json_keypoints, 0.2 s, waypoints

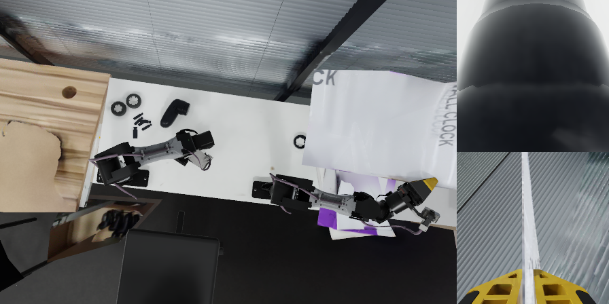R 73 -647 482, 60 -59 54, 19 -55 -81, 5. L 125 68 28, 0 2 -100, -89 46 0, 57. Camera 6 -6 1390, 10 -7 -99, 10 -99 8
{"right": {"points": [0.8, -577.1, 417.0, 71.0, -640.6, 491.8, 75.7, -654.4, 471.6]}, "left": {"points": [124.6, 66.5, 148.5, 90.9, 86.1, 28.6, 159.4, 50.7, 28.3]}}

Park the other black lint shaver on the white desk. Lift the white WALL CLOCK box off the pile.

{"right": {"points": [1.3, -576.1, 418.8, 72.3, -641.4, 490.9, 75.9, -652.4, 474.6]}, "left": {"points": [125.1, 66.2, 146.8, 107.6, 75.9, 27.1, 140.2, 59.5, 26.6]}}
